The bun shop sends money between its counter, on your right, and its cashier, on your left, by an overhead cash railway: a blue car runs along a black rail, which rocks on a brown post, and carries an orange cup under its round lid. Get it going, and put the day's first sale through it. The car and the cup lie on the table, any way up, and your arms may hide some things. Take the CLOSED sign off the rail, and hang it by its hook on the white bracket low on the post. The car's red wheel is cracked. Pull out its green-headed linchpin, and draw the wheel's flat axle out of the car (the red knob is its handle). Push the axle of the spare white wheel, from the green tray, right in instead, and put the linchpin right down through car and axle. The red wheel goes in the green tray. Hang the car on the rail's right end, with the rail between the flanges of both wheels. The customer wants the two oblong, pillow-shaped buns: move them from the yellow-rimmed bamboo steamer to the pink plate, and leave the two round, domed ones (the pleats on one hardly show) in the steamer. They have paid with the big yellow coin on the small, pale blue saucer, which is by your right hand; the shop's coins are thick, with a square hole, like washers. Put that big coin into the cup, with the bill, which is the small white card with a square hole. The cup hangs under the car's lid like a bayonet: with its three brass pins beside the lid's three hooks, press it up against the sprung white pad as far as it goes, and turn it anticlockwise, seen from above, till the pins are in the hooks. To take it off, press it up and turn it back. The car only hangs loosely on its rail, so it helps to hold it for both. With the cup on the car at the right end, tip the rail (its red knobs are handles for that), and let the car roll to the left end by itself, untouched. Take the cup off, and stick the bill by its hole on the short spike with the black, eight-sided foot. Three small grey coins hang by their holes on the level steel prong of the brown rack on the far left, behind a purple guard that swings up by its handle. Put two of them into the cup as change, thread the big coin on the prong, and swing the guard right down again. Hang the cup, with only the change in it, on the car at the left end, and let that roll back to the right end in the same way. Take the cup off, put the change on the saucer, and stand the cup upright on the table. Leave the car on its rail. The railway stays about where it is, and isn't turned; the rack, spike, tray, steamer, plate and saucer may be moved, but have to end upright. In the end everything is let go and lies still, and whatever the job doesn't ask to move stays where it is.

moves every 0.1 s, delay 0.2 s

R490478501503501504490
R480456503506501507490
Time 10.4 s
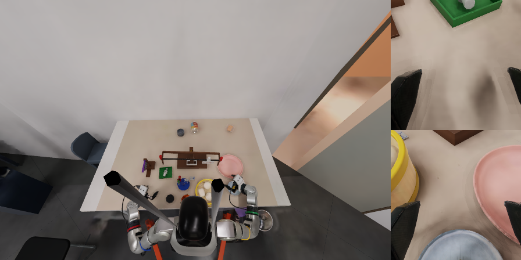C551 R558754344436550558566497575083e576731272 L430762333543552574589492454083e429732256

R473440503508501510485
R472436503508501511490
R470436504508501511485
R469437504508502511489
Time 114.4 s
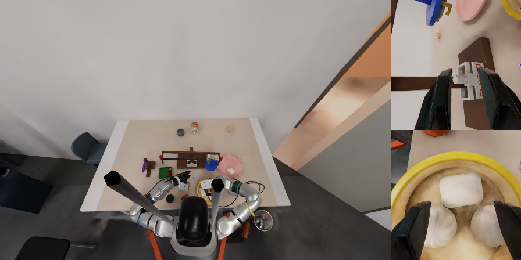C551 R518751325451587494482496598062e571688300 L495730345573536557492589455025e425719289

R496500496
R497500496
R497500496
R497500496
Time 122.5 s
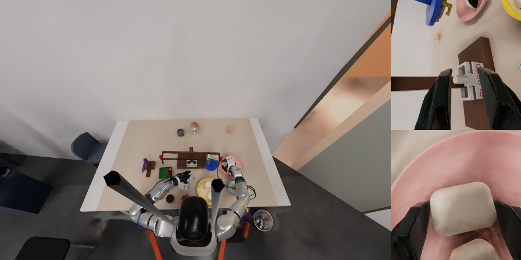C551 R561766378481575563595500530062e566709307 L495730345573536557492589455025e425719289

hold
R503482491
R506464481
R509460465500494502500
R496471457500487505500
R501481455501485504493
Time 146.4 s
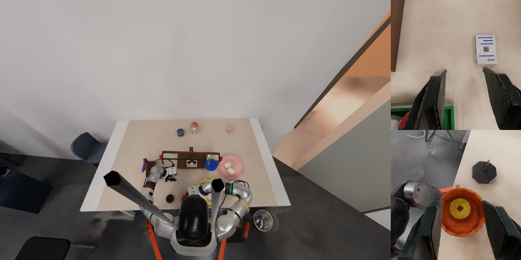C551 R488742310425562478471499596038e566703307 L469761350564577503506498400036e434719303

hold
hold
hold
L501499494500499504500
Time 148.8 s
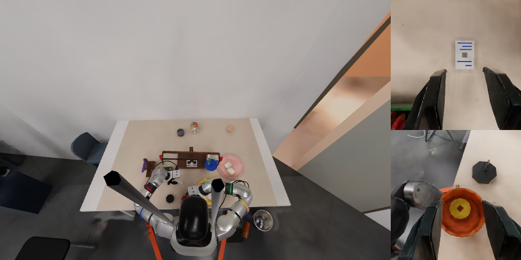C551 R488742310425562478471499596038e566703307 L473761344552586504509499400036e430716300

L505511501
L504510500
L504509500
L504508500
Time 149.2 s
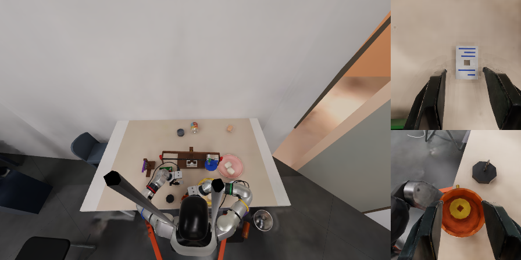C551 R488742310425562478471499596038e566703307 L475765344551586504509499400036e432718301

L504508500
L503507500
L502505499500501500464
L501502499500501500464
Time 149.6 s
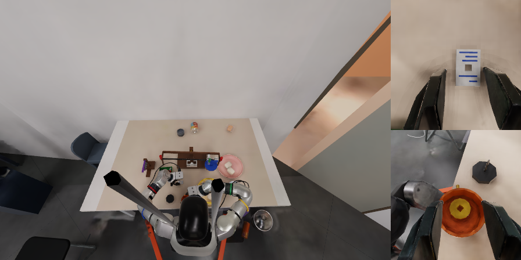C551 R488742310425562478471499596038e566703307 L476768344551586504509499400036e432720301

L501502498500501500478
L500502499500500501478
L501502499500500500478
L500502498
L500502499
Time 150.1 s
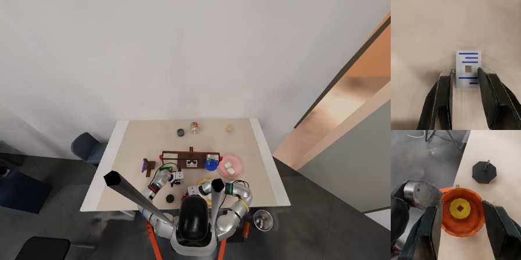C551 R488742310425562478471499596038e566703307 L476768345551586505509500400023e432720301

L500502499
L500502499
hold
L500501499
hold
L500501499
R508493509 L502487496499502500490
R515487518 L505472493499503500490
R517484522 L505466493500504500490
R515484521 L513464489502507498490
R516484521 L518466483502511498490
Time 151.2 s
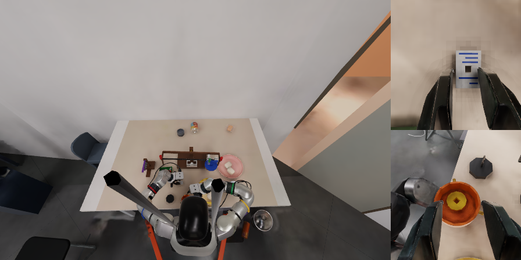C551 R493739314425562477471500596038e568701306 L477763343550586502507499400023e432718301

R517483523 L521465478502514498490
R512488516 L515475485502510498490
R512487516 L514477483502510498490
R515486518 L516474479502511498490
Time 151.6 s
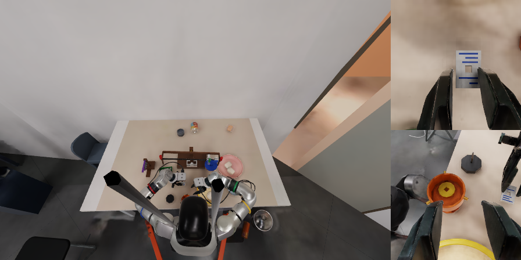C551 R498734321425562477471501596038e569698304 L482753336551586497493500400023e430714302

R518483523 L519469474503514498490
R512488516 L515475468502516499490
R505493509 L509483467500516500490
R501497503 L505488469500514501490
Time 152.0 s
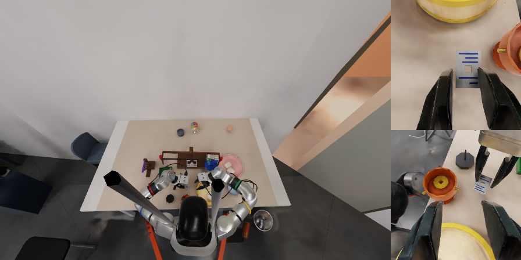C551 R503730326425562476471501596038e570697304 L488746328552585490479502402023e430711302

R500498502 L503492475500512501490
R500498501 L501495479500510501490
R500498502 L500497484500508501490
L499497486500506500490
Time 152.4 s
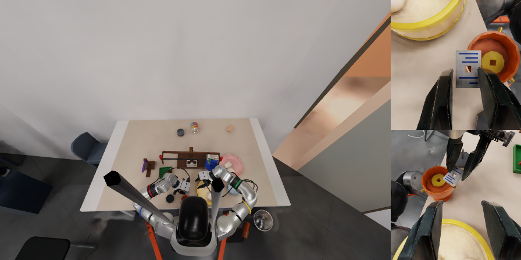C551 R504729327425562477471501596038e570697304 L489744318548585481464500407023e429709301

L499498489500505500490
L499498490500504500490
L500498491500504500490
L499498491500504501490
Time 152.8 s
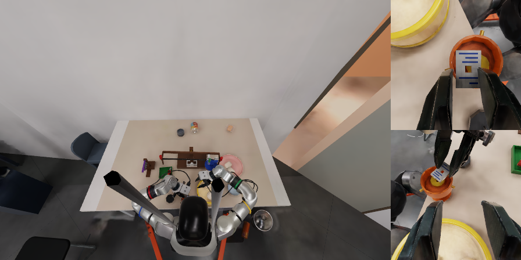C551 R504729327425562477471500596038e570697304 L488744313547586478459500409023e428709300

L499498492500504501490e498491498
L499498495e498491498
L500499497
L501499498
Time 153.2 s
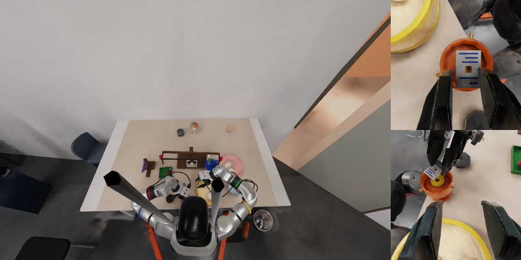C551 R504729327425562477471500596038e570697304 L488743311545586477455499411023e428708300

hold
hold
hold
hold
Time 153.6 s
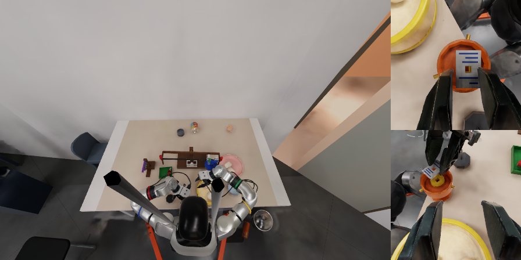C551 R504729327425562477471500596038e570697304 L488744310545586476455498411023e428707300

hold
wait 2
L502508500
L504515499
L505518498
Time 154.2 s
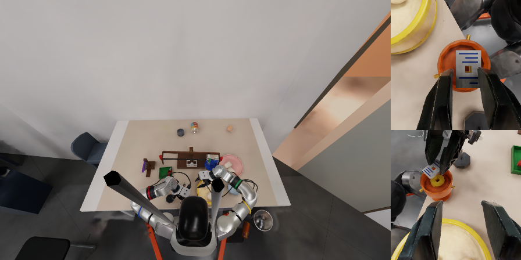C551 R504729327425562477471500596038e570697304 L488744310545586476454499411023e428707300

L503514499
L502512499
L501511499
L501511499
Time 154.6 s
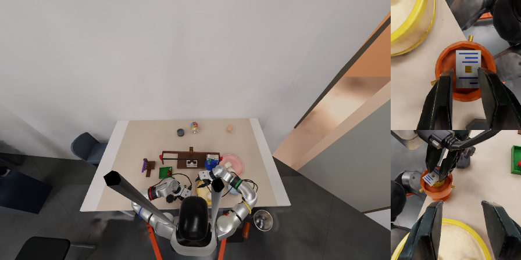C551 R504729327425562477471500596038e570697304 L489748310545586476455498411023e428709300

L501510500
L501510500
L501510500
L500507500
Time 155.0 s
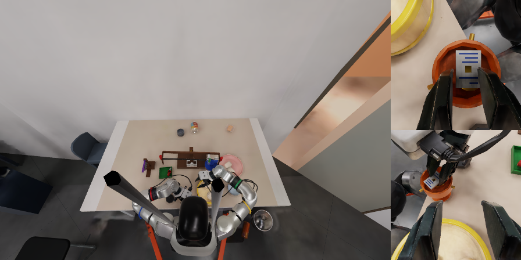C551 R504729327425562477471500596038e570697304 L490752309545586476454498411023e428711300

L500504500500500500514
L500502500500500500508
L500502500500500500506
L500502500
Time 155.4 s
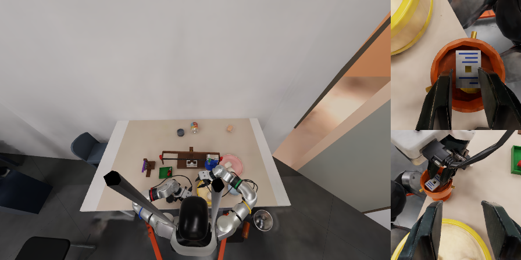C551 R504729327425562477471500596038e570697304 L490753309545586475454498411030e428712300

L500502499
hold
hold
hold
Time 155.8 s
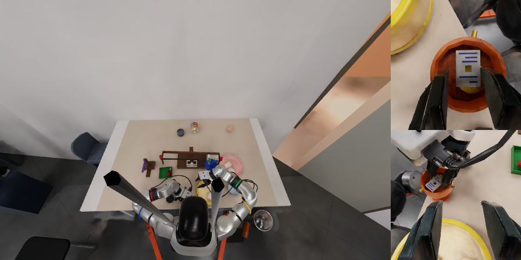C551 R504729327425562477471500596038e570697304 L490754309545586476455498411030e428711300

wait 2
L497481502
L494462504
L495466502
L498483500
L500496499
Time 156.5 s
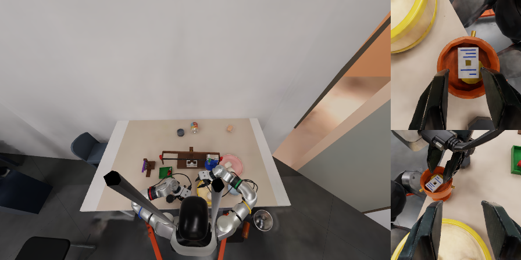C551 R504729327425562477471500596038e570697304 L488745311545587477454500411030e428709300

L499498500
L500498501
L500498501
hold
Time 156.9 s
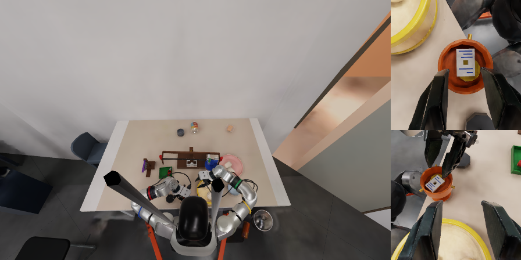C551 R504729327425562477471500596038e570697304 L488745310545586476454499411030e428707300

hold
hold
Le502514501
Le505525501
L499500503
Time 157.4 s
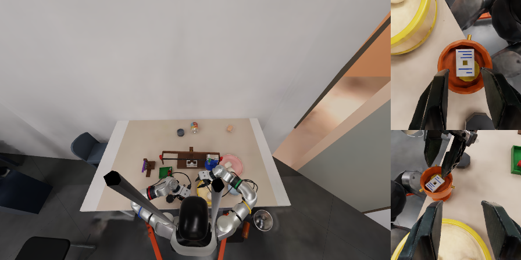C551 R504729327425562477471500596038e570697304 L489744310545585474454497411030e428708300

L498498504503499501500
hold
L501501497
L501502497
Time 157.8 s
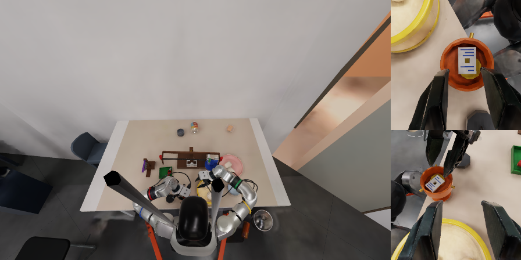C551 R504729327425562477471500596038e570697304 L488744311545586477455500411030e429712300

hold
hold
hold
hold
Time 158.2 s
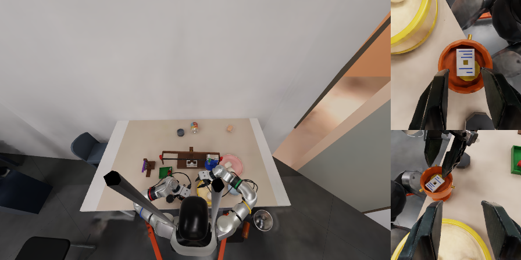C551 R504729327425562477471500596038e570697304 L488744310545586476455499411030e429713300

hold
L488501497500494495505
L476503493500488490505
L472501492501485488510
L480495496505489487508
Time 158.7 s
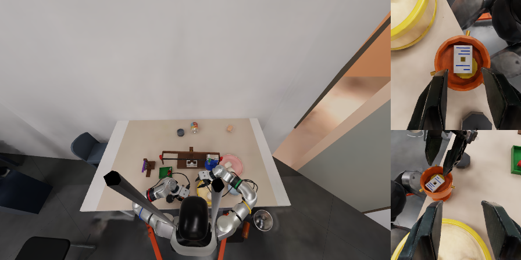C551 R504729327425562477471500596038e570697304 L483747309549584477463496407034e426713293

L488492500506492489505e490480463
L494493505507490488508e494487470
L499495504505487487507
L503496505504484485510
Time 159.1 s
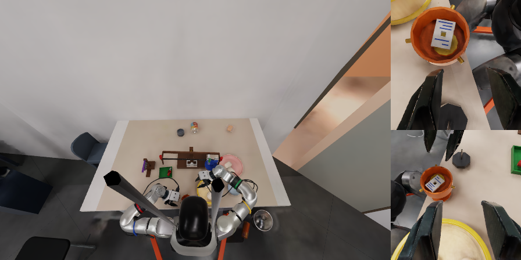C551 R504729327425562477471500596038e570697304 L476748306561578486476502403044e419710276

L504496506504483486507
L505498504503483486511
L506500502502483487508
L506501501502484488511
